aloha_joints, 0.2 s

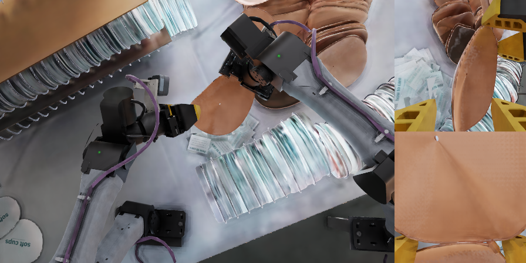R joints 45 125 126 -69 -3 72, 346 53 184, 22 29 -93, -40 -84 -36, 70. L joints -7 58 42 -28 38 -25, 266 175 201, 49 -69 -54, -21 -69 69, 43. Camera 54 20 932, 21 18 -96, 4 -98 -17
[-0.116, 1.015, 0.737, -0.482, 0.671, -0.428, 0.46, 0.788, 2.179, 2.194, -1.212, -0.053, 1.261, 0.76]

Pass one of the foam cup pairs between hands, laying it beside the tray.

[-0.172, 1.080, 0.714, -0.365, 0.597, -0.483, 0.45, 0.786, 2.179, 2.192, -1.208, -0.046, 1.262, 0.63]
